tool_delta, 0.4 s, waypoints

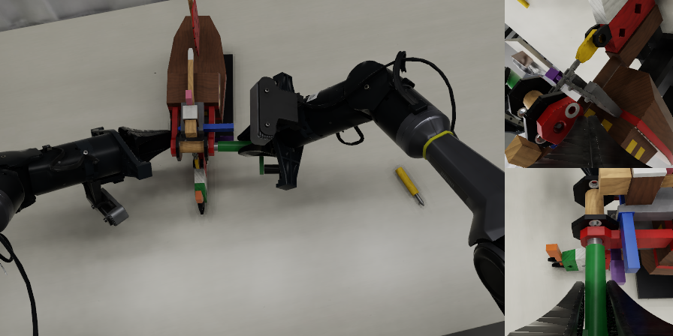R -6 749 300, -69 72 -1, -1 0 100, 15. L -130 764 312, 81 41 42, -58 58 57, 0. Camera 904, 0 94 33, 100 0 0

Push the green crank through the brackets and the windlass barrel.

R502499499499497501485 L499500500500500500500
